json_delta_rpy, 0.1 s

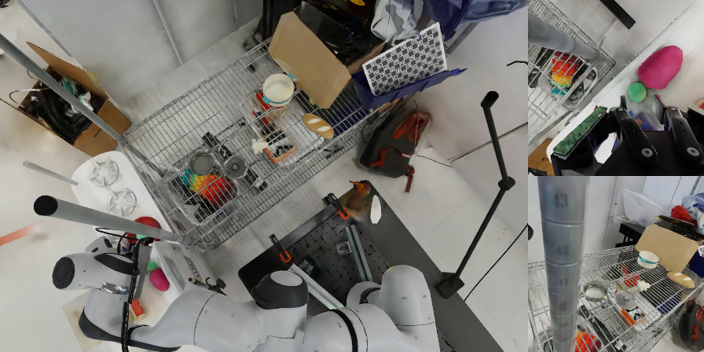R 498 545 146, -8 -17 -98, -73 68 -6, 40. Camera 313 212 1271, 19 -13 -97, -54 -84 0

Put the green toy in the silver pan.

{"arm": {"position": {"x": 0.3, "y": -0.1, "z": -0.2}}}
